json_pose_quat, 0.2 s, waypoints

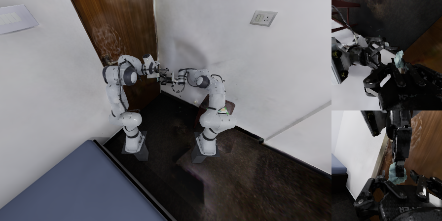R 637 155 252, -9 98 20, 94 1 35, 75. L 637 156 256, 32 -21 -92, 6 98 -20, 24. Camera -458 3 1034, 62 4 -79, 4 -100 -2
{"right": {"position": [0.637, 0.155, 0.252], "rotation": [0.466, -0.334, -0.537, -0.619], "gripper": 0.075}, "left": {"position": [0.637, 0.156, 0.256], "rotation": [0.165, 0.015, 0.981, -0.104], "gripper": 0.024}}

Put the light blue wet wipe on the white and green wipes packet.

{"right": {"position": [0.639, 0.158, 0.251], "rotation": [0.466, -0.335, -0.535, -0.620], "gripper": 0.035}, "left": {"position": [0.638, 0.156, 0.256], "rotation": [0.164, 0.016, 0.981, -0.100], "gripper": 0.000}}
